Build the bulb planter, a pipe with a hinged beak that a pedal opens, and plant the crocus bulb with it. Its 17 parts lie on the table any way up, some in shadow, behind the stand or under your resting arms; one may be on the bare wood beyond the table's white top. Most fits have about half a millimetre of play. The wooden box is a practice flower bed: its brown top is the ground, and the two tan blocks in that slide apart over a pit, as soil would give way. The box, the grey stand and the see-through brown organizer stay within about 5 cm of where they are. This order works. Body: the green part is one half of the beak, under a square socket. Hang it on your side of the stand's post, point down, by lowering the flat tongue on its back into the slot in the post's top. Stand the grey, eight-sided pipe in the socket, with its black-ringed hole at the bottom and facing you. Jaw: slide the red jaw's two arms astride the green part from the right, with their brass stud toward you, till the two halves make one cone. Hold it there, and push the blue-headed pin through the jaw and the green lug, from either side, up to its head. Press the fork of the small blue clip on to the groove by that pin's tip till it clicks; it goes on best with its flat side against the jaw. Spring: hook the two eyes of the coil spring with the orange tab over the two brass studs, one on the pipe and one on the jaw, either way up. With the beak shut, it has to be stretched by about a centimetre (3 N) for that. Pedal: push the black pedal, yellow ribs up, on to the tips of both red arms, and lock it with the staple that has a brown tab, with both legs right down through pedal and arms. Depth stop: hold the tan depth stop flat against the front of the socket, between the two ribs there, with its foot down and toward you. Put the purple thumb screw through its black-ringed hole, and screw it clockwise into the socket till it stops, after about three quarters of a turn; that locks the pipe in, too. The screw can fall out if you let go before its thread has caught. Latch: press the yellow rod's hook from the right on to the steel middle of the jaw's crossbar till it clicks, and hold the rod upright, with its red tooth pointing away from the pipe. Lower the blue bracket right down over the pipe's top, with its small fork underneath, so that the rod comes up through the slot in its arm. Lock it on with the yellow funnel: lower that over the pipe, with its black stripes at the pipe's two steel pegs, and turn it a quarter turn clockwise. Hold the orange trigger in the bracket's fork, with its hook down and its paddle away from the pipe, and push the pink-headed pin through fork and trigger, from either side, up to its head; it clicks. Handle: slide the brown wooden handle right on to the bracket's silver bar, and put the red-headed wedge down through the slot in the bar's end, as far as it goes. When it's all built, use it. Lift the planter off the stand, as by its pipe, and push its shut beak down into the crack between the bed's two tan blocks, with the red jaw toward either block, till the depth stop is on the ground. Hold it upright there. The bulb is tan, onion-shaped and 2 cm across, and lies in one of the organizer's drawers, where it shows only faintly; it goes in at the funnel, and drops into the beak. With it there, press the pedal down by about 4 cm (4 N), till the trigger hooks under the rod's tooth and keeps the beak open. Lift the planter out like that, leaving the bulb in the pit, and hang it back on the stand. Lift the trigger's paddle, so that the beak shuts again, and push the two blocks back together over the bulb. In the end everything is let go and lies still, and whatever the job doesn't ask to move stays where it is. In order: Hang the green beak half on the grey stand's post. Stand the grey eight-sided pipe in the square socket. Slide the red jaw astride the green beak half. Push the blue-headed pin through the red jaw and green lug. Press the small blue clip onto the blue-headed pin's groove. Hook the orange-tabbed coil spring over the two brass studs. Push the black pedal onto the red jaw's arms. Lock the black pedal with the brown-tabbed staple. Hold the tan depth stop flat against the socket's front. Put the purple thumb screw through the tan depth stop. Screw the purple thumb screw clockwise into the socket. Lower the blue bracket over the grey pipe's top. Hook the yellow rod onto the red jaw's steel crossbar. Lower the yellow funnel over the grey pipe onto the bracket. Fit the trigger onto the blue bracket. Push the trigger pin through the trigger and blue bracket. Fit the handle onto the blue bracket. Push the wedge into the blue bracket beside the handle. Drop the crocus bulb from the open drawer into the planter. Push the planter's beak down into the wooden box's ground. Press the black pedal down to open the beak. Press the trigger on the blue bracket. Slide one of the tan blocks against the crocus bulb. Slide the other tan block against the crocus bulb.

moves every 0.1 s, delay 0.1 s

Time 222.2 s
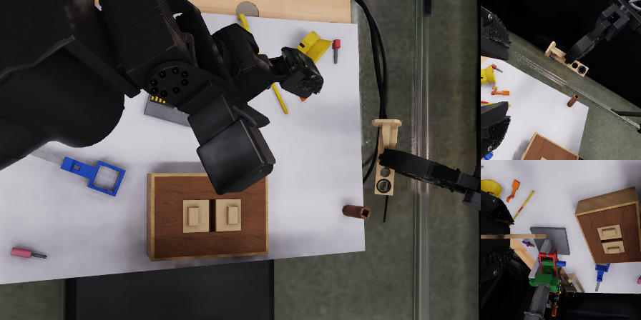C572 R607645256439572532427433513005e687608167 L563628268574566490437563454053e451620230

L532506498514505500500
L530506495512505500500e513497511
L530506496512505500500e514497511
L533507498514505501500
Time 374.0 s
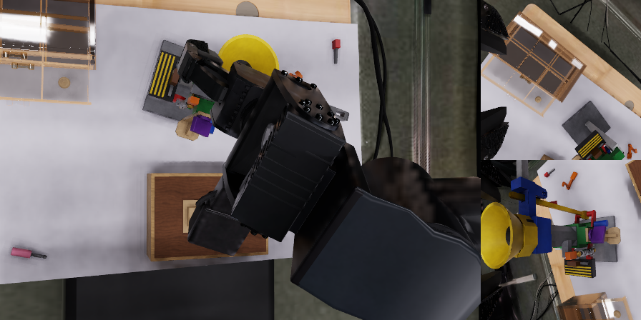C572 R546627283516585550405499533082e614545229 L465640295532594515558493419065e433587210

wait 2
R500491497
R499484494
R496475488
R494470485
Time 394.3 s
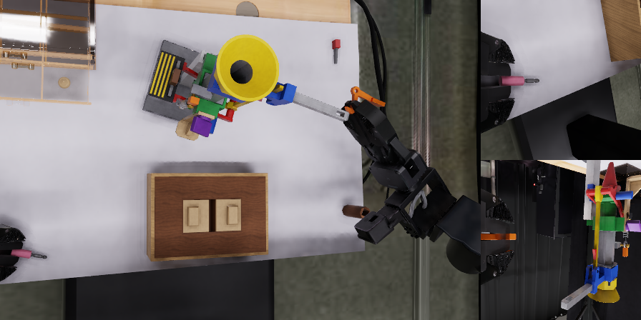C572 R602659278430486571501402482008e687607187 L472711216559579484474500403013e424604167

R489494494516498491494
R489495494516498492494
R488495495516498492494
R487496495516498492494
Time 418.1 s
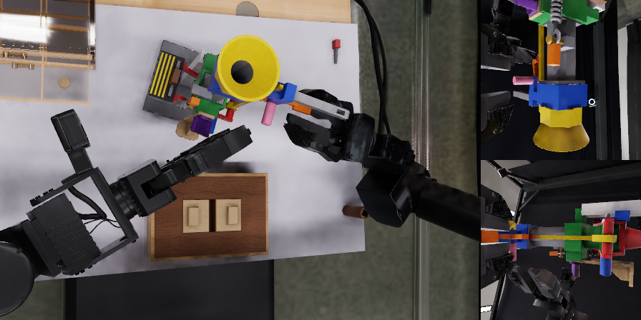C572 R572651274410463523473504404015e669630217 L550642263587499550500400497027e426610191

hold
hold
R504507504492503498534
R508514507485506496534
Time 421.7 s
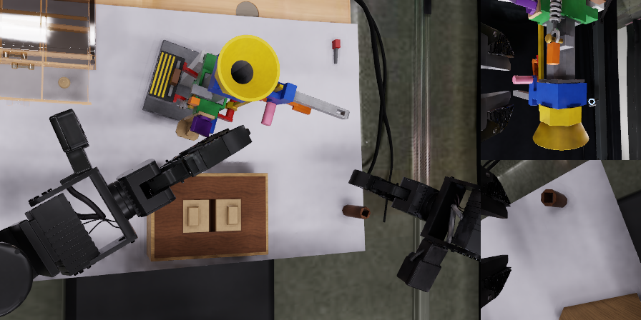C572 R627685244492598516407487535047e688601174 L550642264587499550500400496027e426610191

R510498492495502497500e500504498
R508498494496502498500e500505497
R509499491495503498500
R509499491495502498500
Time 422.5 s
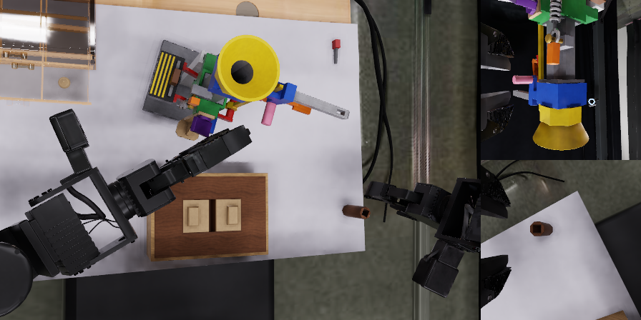C572 R634684237499600503409498542047e688602172 L550642264587499550500400496027e426610191

R505499495497501499500
R505499496498501498500
R503500498
hold
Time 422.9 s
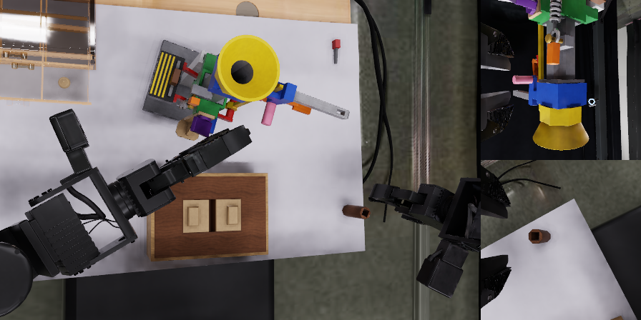C572 R636684236501600500410500543047e687602172 L550642264587499550500400496027e426610191

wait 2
R496513492
R494524486499499500500
R492525483498498501500
R495522489
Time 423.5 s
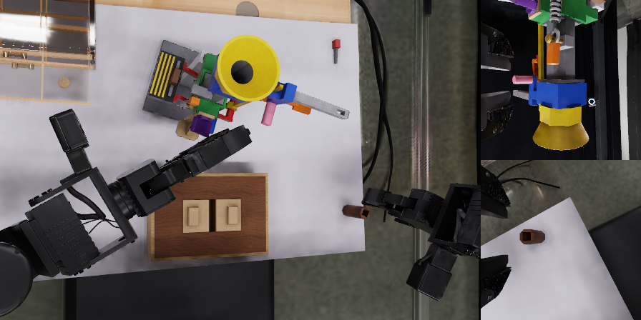C572 R634690233501600501409500542048e687602172 L550642264587499550500400496027e426610191

R496519492
R497516494
R497513495
R498510496
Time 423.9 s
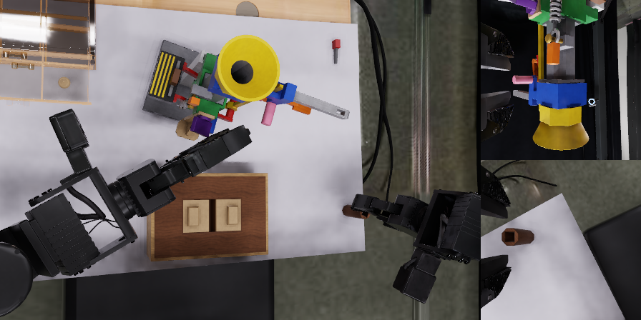C572 R633696231500600501409500542048e687603173 L550642264587499550500400496027e426610191

R499509497
R500509499
R500509499
R501509499
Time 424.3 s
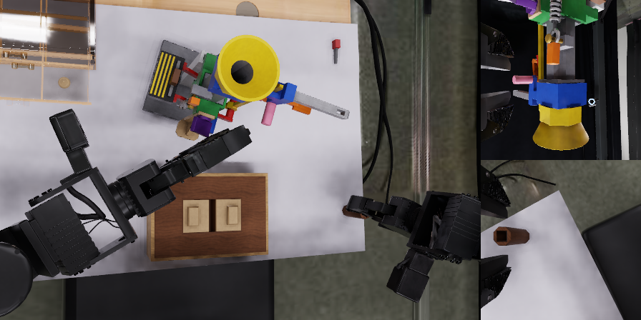C572 R633700230500600500409500541048e688603174 L550642264587499550500400496027e426610191

R500507499
R500504499
R500502500
hold
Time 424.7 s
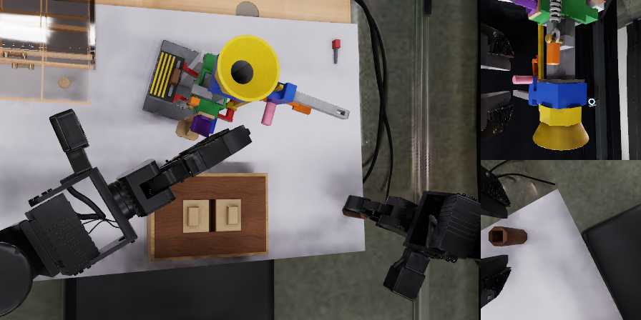C572 R633701230500600500409500542048e688603175 L550642264587499550500400496027e426610191

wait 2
R500501499500499500460
R500501499500499500460
R500501499500500500461
R500501500500500500478
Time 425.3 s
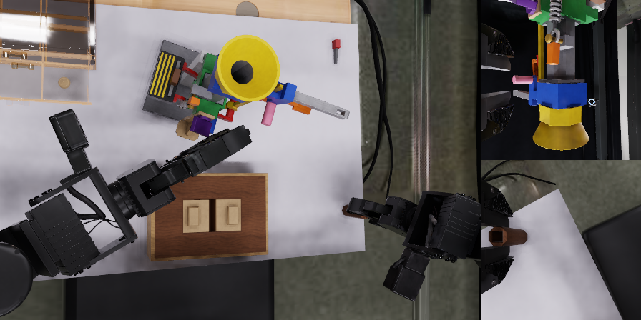C572 R633701230500600500409500541023e688603175 L550642264587499550500400496027e426610191

R500500499500500500478
R500500499500500500478
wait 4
R500487500
R500473500
R494471507499504505490
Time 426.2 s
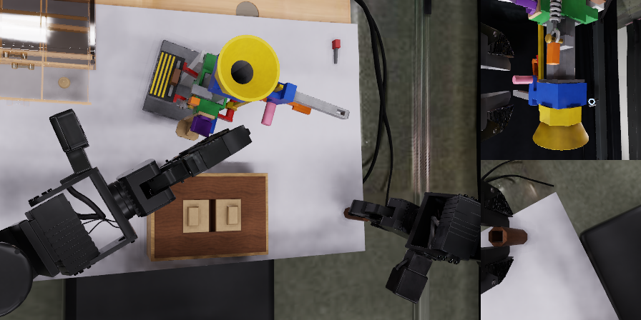C572 R633697229500600499409501541023e688603173 L550642264587499550500400496027e426610191

R488477511498508511490
R488481514497511513490
R489481514496512514490
R489481515496511514490
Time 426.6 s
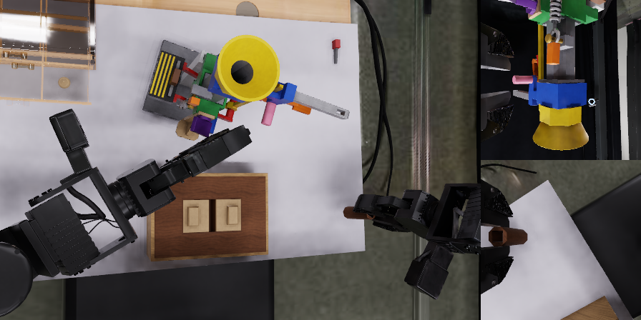C572 R627689232481598493417488554023e687603171 L550642264587499550500400496027e426610191

R489480515496511514490
R489480515495511514490
R489480514495511514490
R489479515495511514490
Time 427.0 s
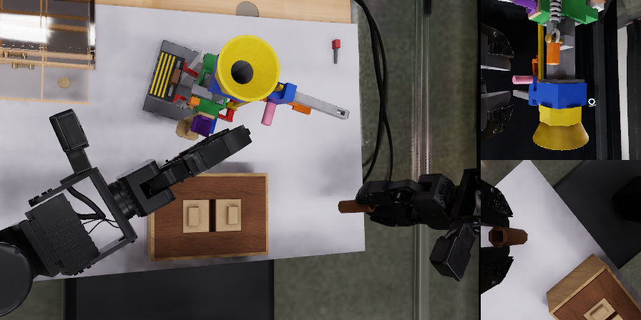C572 R621681236460591490430477568023e687603172 L550642264587499550500400496027e426610191

R489478515495511514490
R490478515495511515490
R490479515495511515490
R491479514495511514490
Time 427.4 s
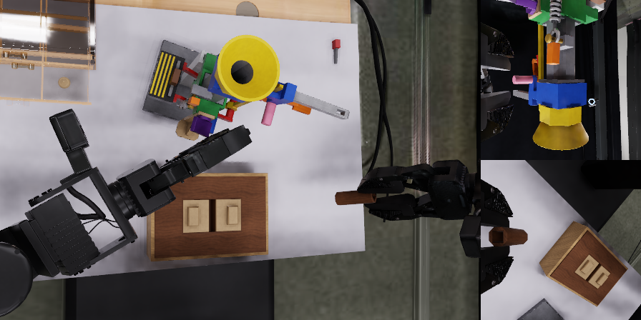C572 R616672241440579490448470580023e687603172 L550642264587499550500400496027e426610191

R491479514495511514490
R492479515495511515490
R493479515494511515490
R493478514494510515490
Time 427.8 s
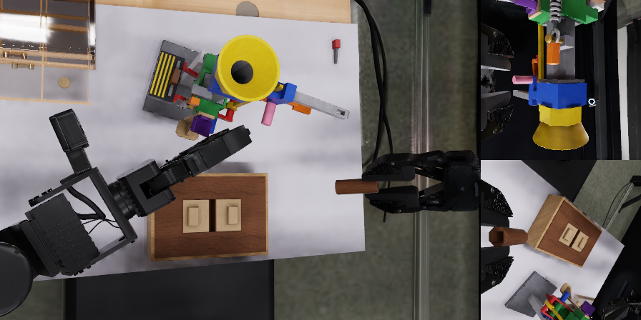C572 R612663246423564495467468589023e687603172 L550642264587499550500400496027e426610191

R493479514494510515490
R493479515494509515490
R493479515494509516490
R494479515494509516490
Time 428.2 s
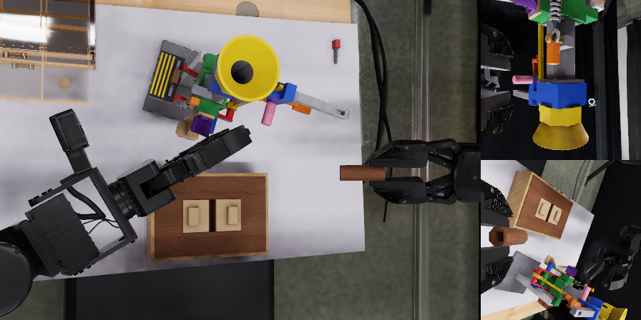C572 R608653252410544501487471595023e687603173 L550642264587499550500400496027e426610191

R495480514493509515490
R495479515493509515490
R495479516493509515490
R496480516493509516490
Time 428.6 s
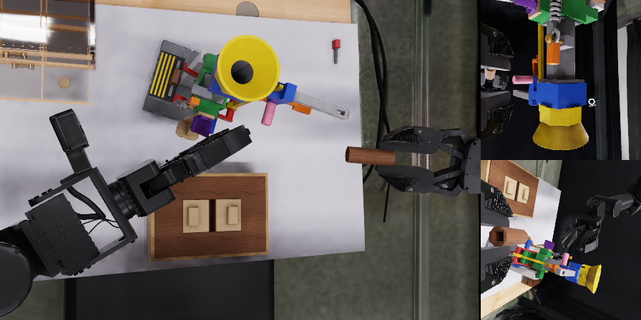C572 R606644258403524510506481598023e687604174 L550642264587499550500400496027e426610191

R496480515493509516490
R497480515493509515490
R496479515493508516490
R494486510496504510490
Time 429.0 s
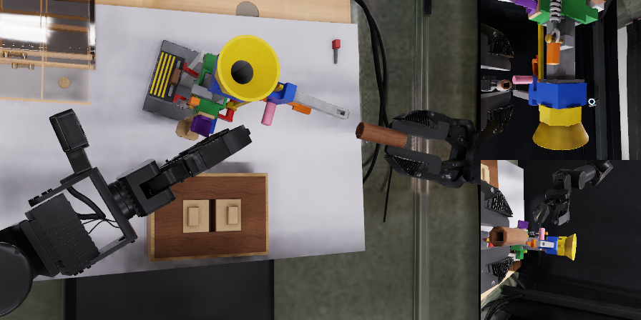C572 R605635265403503522522494597024e688604174 L550642264587499550500400496027e426610191

R493496504499501503490
R492497503500501502490
R492497503
R492497503499500502490
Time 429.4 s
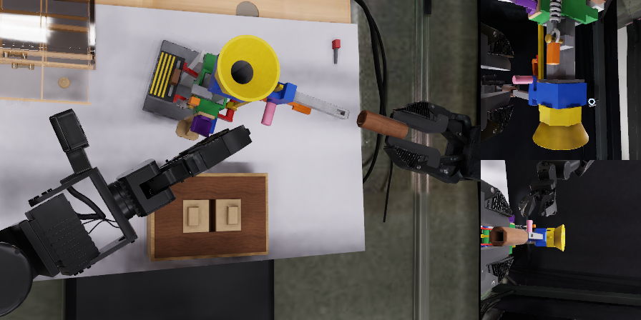C572 R602634266403500524524496597024e688604176 L550642264587499550500400496027e426610191

R494497503
R497498501
hold
hold
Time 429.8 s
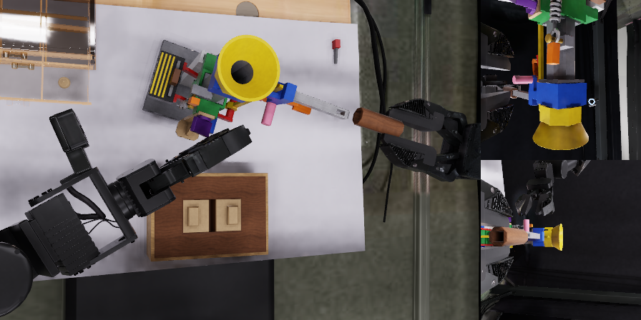C572 R601634267403499524524497597024e688604177 L550642264587499550500400496027e426610191

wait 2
R497500500501501500490
R494501499502501501490
R492503498
R492504498501501501490
R495502498
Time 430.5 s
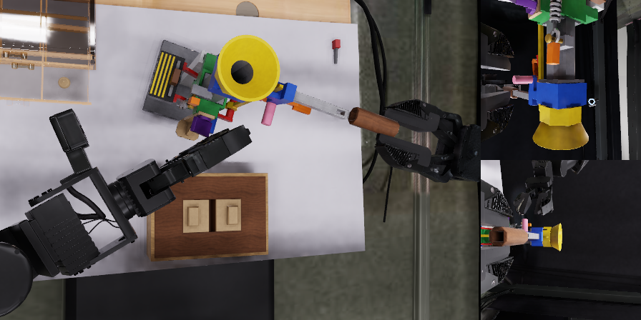C572 R599634267403497526526495596024e688604178 L550642264587499550500400496027e426610191

R498502498
hold
hold
hold
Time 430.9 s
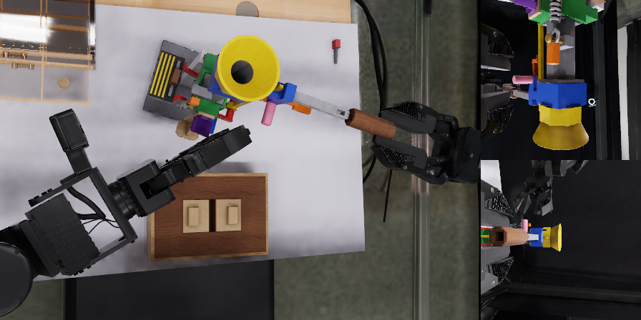C572 R598635266403497526526495596024e687604178 L550642264587499550500400496027e426610191

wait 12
R498500501
R496500502501500500490
R494500501
R494500501
R494499501
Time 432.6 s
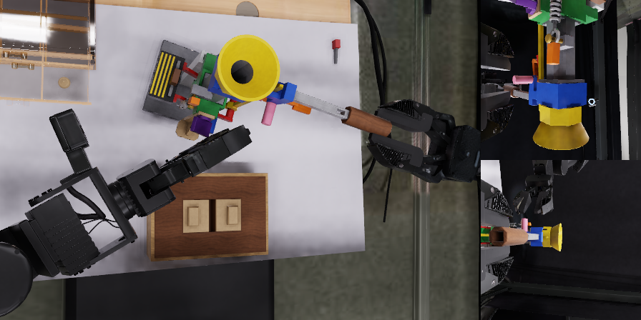C572 R597635267404497526526494596024e687604179 L550642264587499550500400496027e426610191

R494499500
R496499500
R498500499
hold
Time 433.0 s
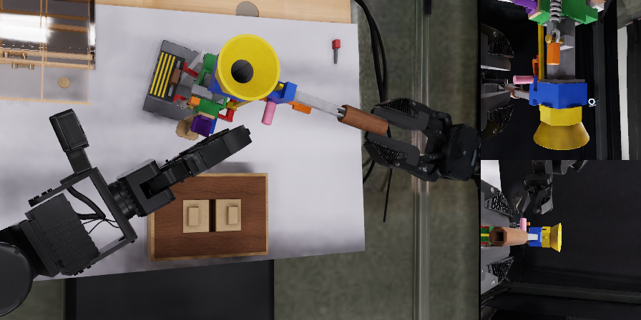C572 R595635267404497526526494596024e687604180 L550642264587499550500400496027e426610191

hold
R495499500500500499509
R492499501
R492499501
R493499502
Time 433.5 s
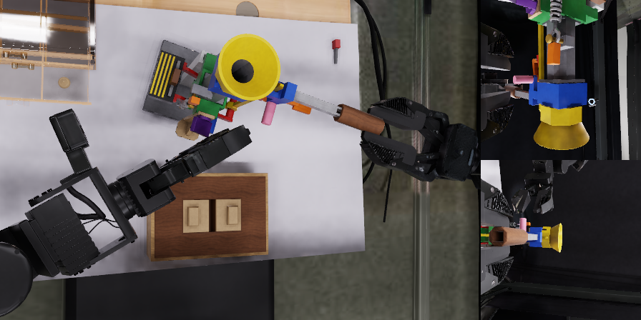C572 R593635268404497526526494596024e687604181 L550642264587499550500400496027e426610191

R493499502
R492499502
R494499501
R497499500
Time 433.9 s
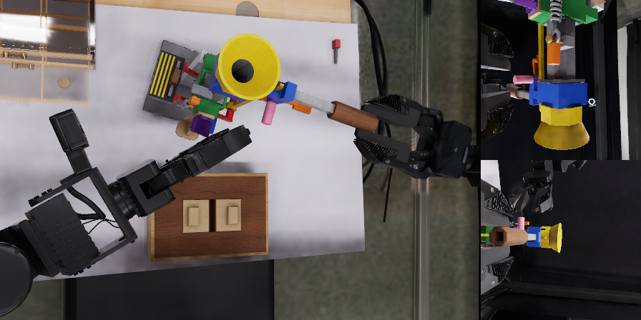C572 R591635269404497526526494596024e687604183 L550642264587499550500400496027e426610191

hold
hold
R495499501
R491499502
R493499501
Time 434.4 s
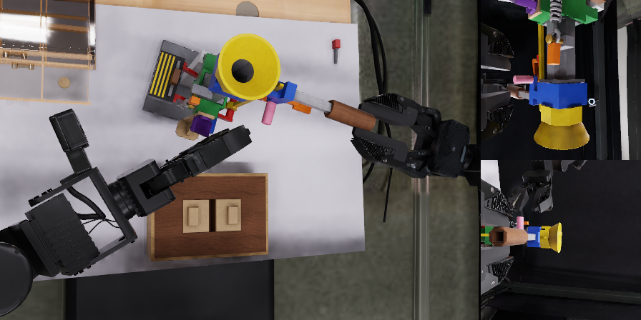C572 R589635269404497526526494596024e687604184 L550642264587499550500400496027e426610191

R495499501
R494499502
R493499502
R493499501
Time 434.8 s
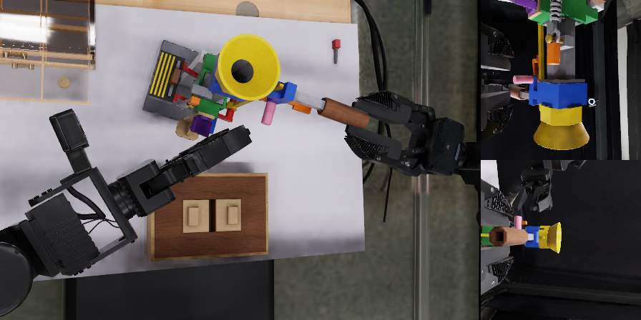C572 R587635270404497526526494596024e687604186 L550642264587499550500400496027e426610191

R493499502
R493499502
R496499501
hold
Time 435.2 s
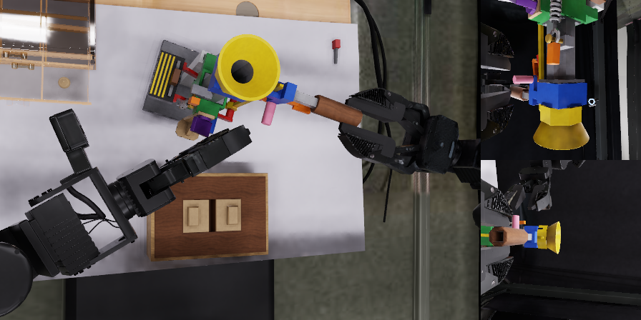C572 R585634270404497526526494596024e687604187 L550642264587499550500400496027e426610191

hold
hold
R495499501
R491499502
R488499502
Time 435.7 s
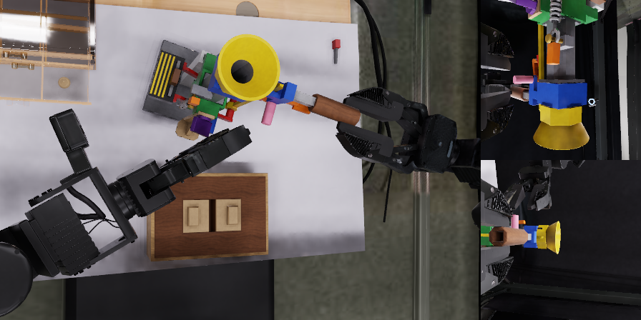C572 R583634271404497526526494596024e687604189 L550642264587499550500400496027e426610191

R488499503
R489499503
R491499502
R493499501
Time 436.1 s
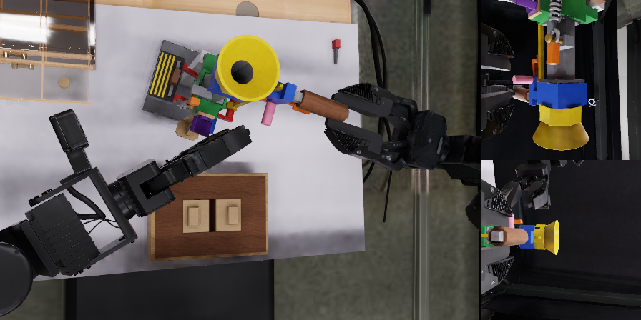C572 R579634272404497526526494596024e686604192 L550642264587499550500400496027e426610191

R493500502
R493500502
R493500502
R496500501
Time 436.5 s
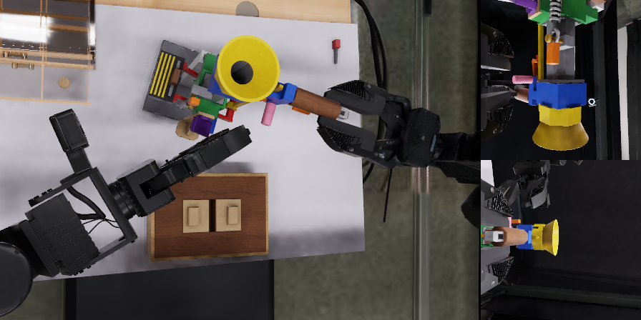C572 R576634273404497526526494596024e685604194 L550642264587499550500400496027e426610191

hold
hold
hold
hold
R500501499499500500516
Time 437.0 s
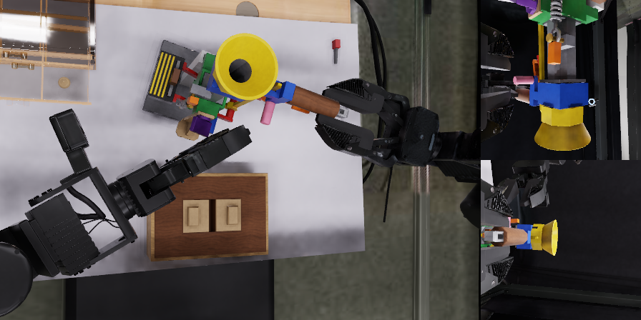C572 R576634273404497526526494596024e685604195 L550642264587499550500400496027e426610191

R500501500499500500516
R500500500500500501513
R501499501500500501506
R502500502
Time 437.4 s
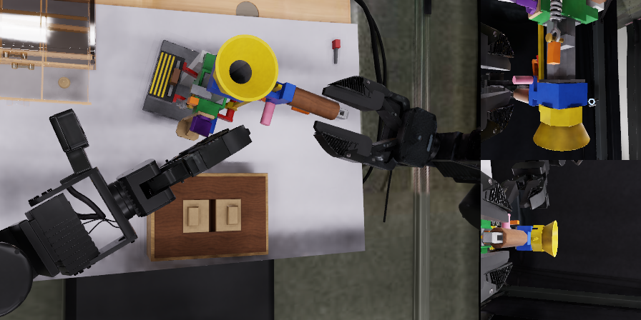C572 R575634272403497525526495597038e685604195 L550642264587499550500400496027e426610191

R502500502
R502499502
R502499502
R514499499
R525499496501501500500
R535500495502502499500
